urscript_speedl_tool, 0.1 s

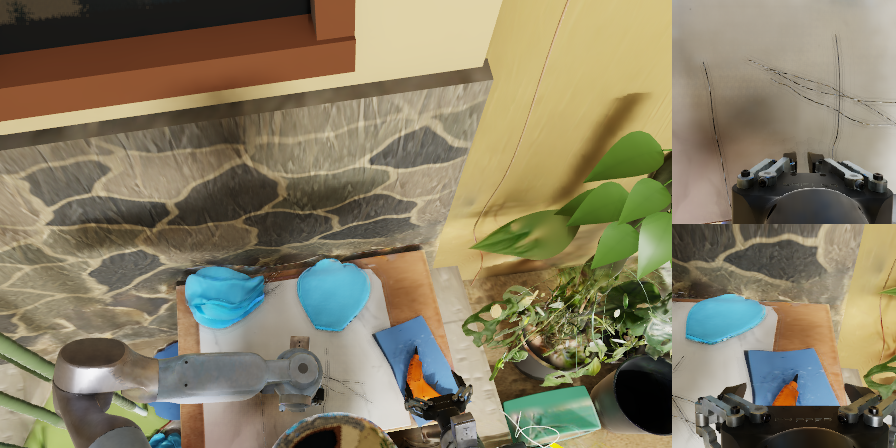R 190 1277 291, -17 59 79, 98 -1 22, 103. L -88 1345 245, 0 100 0, 100 0 -4, 14. Camera 1384, -1 88 47, 100 1 0

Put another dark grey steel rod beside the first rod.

speedl(in_tool([0.000, 0.000, 0.000, 0.00, 0.00, 0.00]), a=5) # right
rq_move(0) # right
speedl(in_tool([0.025, 0.040, 0.018, 0.03, -0.05, 0.08]), a=5) # left
rq_move(220) # left
